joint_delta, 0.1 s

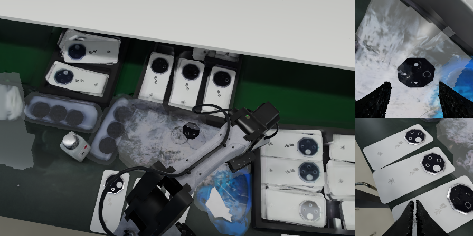R joints 65 64 17 4 7 7, 145 55 64, 42 60 -68, 82 -57 1, 6. L joints -40 140 122 -70 -3 12, 373 -103 39, 5 1 -100, -79 -61 -5, 61. Camera 102 3 951, 36 5 -93, 15 -99 0

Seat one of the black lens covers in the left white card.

R500500500500500500499 L494509510508493495499
